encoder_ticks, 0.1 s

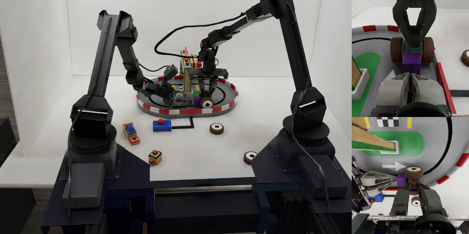R joints 26 32 3 -1 54 27, 406 -81 79, 0 1 -100, 1 -100 -1, 13. L joints -15 49 9 -89 61 144, 412 -15 44, 1 -91 -42, -100 -1 0, 0. Camera -723 124 713, 84 -6 -55, -7 -100 0
2345,2414,2082,2037,2667,2357,13,1882,2602,2154,1031,2743,3689,0

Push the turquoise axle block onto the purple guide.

2346,2416,2081,2037,2665,2359,0,1871,2602,2150,1023,2736,3681,0
